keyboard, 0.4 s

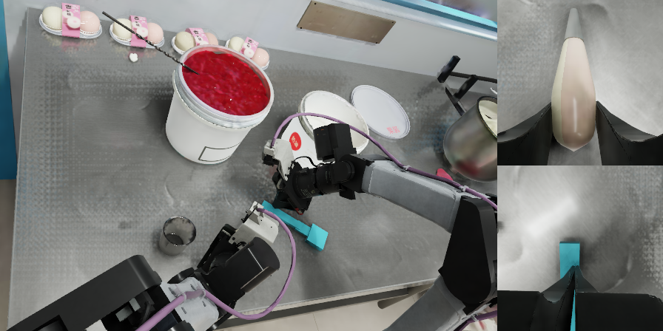R 346 677 463, -43 87 23, 40 -4 91, 0. L 239 685 319, 36 53 77, 90 0 -43, 40. Camera 704, 31 74 60, 92 -38 0

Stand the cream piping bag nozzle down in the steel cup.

R> r23 w2 i1 j1 L> f1 x7
